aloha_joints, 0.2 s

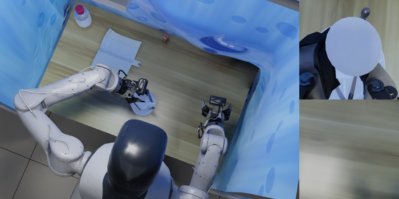R joints -89 -79 92 -127 -77 -4 63, 456 -231 214, 81 15 -57, 18 -98 1, 121. L joints 34 -32 -20 -104 31 -40 -24, 358 86 194, 3 -79 -61, -99 -10 8, 15. Camera 48 -66 2041, 17 7 -98, 36 -93 0
[0.595, -0.558, -0.346, -1.817, 0.535, -0.702, -0.418, 0.13, -1.560, -1.384, 1.598, -2.216, -1.343, -0.074, 1.096, 1.00]

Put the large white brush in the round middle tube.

[0.639, -0.595, -0.330, -1.750, 0.624, -0.716, -0.344, 0.00, -1.560, -1.384, 1.598, -2.216, -1.343, -0.074, 1.096, 1.00]
